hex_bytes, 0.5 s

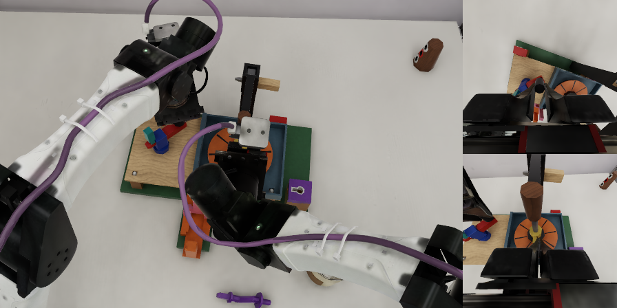R 54 747 364, 13 34 93, 99 -2 -13, 0. L -64 734 439, -7 88 48, 97 -5 23, 21. Camera 863, 4 90 44, 100 -4 0

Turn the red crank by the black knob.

80D7F47FC832801828FFF7B77677D97A282C803FFF
